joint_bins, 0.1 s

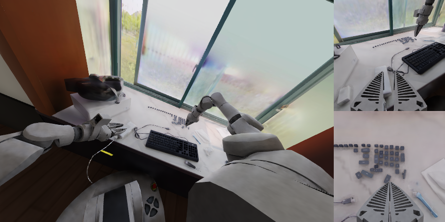R joints -17 -74 -29 -62 118 -69 -42, 462 -627 72, 19 -12 -97, -56 -83 -1, 0. L joints 51 33 22 -127 -9 44 -36, 473 -59 128, 42 -75 -51, -89 -45 -7, 31. Base. Head -29 44. Camera 51 -3 653, 63 -51 -59, -40 -86 31

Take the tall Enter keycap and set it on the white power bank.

127 128 128 129 128 130 128 45 128 128 128 128 128 128 128 69 128 128 128 128 128
